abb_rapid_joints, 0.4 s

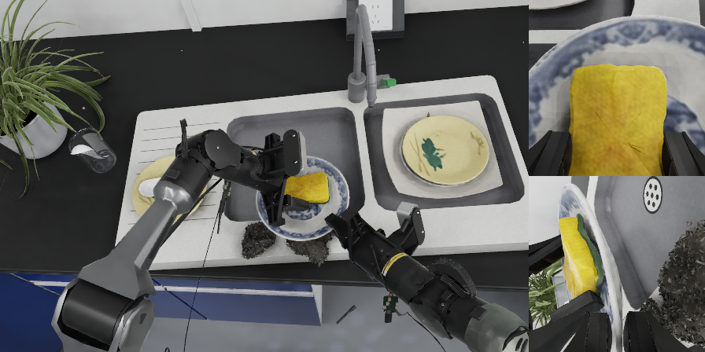R joints 44 88 -41 2 -19 90, 307 1 158, 67 63 -39, -28 -28 -92, 5. L joints -17 107 -88 -35 62 82, 376 64 163, 13 -57 -81, -99 -9 -10, 45. Camera 19 -8 855, 48 17 -86, 7 -98 -16
T_ROB_R: MoveAbsJ [44.2,88.3,-40.9,1.6,-18.6,90.4], vmax, fine, tool0;
T_ROB_R: g_MoveTo 5.2;
T_ROB_L: MoveAbsJ [-17.4,106.5,-87.8,-35.2,62.0,82.0], vmax, fine, tool0;
T_ROB_L: g_MoveTo 45.2;

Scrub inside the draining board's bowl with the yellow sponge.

T_ROB_R: MoveAbsJ [44.1,88.2,-40.8,0.8,-20.1,91.1], vmax, fine, tool0;
T_ROB_R: g_MoveTo 0.0;
T_ROB_L: MoveAbsJ [-12.8,100.7,-79.0,-37.8,68.4,86.5], vmax, fine, tool0;
T_ROB_L: g_MoveTo 41.3;
